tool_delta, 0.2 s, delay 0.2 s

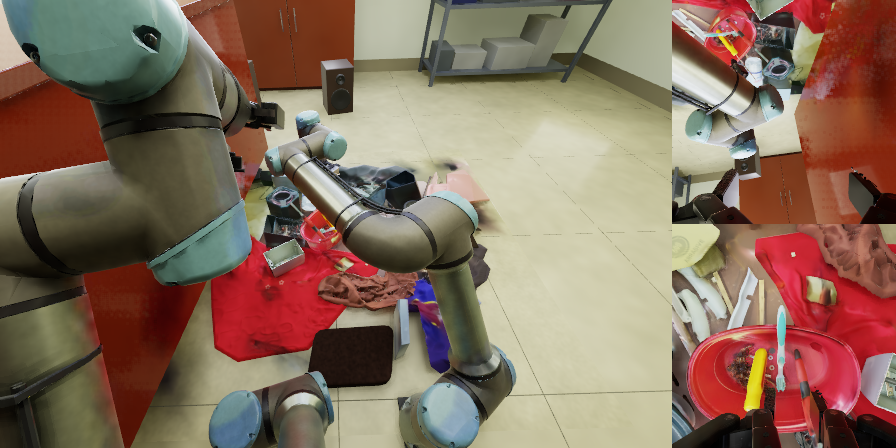R -69 671 752, 8 99 -7, -62 0 -78, 31. L -164 200 424, -13 56 82, -99 -15 -6, 88. Camera 889, -2 73 68, 100 2 0

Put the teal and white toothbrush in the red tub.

R487508471500500500499 L500500500
